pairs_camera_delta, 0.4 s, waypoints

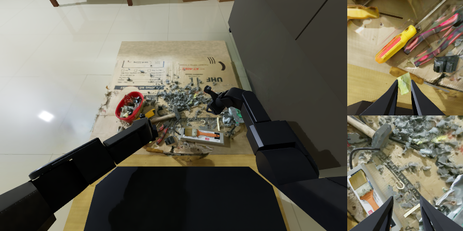R 197 -40 718, -30 23 93, 65 -66 38, 41. L -124 128 691, 3 51 86, 95 -27 13, 20. Base. Camera 745, -1 -50 -86

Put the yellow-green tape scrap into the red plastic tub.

R: position x=+0 y=+0 z=+0 rotation rx=+0.1 ry=+0.0 rz=+0.0 grip=+1 | L: position x=-5 y=-2 z=-1 rotation rx=+0.3 ry=-0.3 rz=+0.7 grip=-11 | base forward=+0 left=+0 turn_left=+0.0
